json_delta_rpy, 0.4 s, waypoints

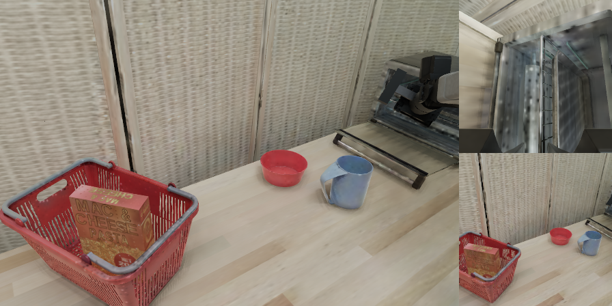R 419 -476 110, 53 -69 -49, 0 -58 82, 29. Camera 4 465 497, 72 -47 -51, -55 -84 1

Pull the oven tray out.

{"arm": {"position": {"x": -14.6, "y": -8.3, "z": 7.2}, "rotation": {"roll": -0.2, "pitch": 0.0, "yaw": -1.7}, "grip": 0.08}}
